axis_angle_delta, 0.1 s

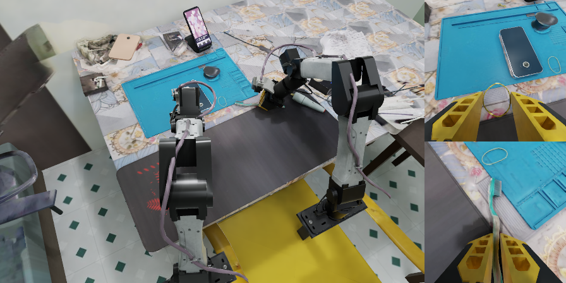R 446 -242 16, 30 46 -84, 83 -56 -1, 9. L 476 57 66, 68 -13 -73, -17 -98 1, 41. Camera -71 226 826, 47 -24 -85, -43 -90 1

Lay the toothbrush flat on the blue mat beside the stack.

right gripper: 0.0
left position: 2.7 -2.4 0.3; rotation: 0.04 0.09 -0.99 5.1; gripper: 3.7
